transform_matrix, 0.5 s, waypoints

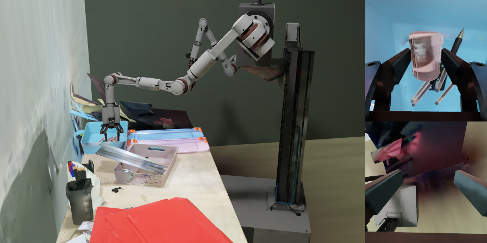R 447 -412 227, 25 0 -97, -1 -100 0, 78. L 718 300 33, 0 1 -100, 94 34 1, 50. Base. Camera 29 2158 857, 17 -92 -34, -98 -18 0
right matrix: 0.969 -0.006 0.245 0.447 -0.007 -1.000 0.003 -0.412 0.245 -0.005 -0.969 0.227; gripper: 0.078
left matrix: -0.343 0.939 0.005 0.718 0.939 0.343 0.005 0.300 0.003 0.006 -1.000 0.033; gripper: 0.050
base: 0.000 0.000 0.000

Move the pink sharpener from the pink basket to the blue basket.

right matrix: 0.970 -0.006 0.245 0.447 -0.007 -1.000 0.003 -0.412 0.245 -0.005 -0.970 0.227
left matrix: -0.339 0.941 -0.001 0.716 0.941 0.339 0.006 0.299 0.006 0.001 -1.000 0.035; gripper: 0.065
base: 0.000 0.000 0.001
